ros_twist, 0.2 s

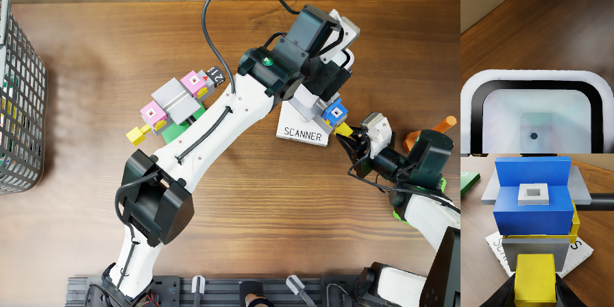R 329 -213 100, 70 60 -40, 65 -76 0, 24. L 437 -149 224, 48 -55 -68, -75 -66 -1, 87. Camera 30 32 906, 30 1 -95, 0 -100 -1

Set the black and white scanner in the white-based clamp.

right_twist: {linear: {x: 0.000, y: 0.000, z: 0.000}, angular: {x: 0.00, y: 0.00, z: 0.00}}
right_gripper: {position: 0.020}
left_twist: {linear: {x: 0.000, y: 0.000, z: -0.033}, angular: {x: 0.00, y: 0.00, z: 0.03}}
left_gripper: {position: 0.070}
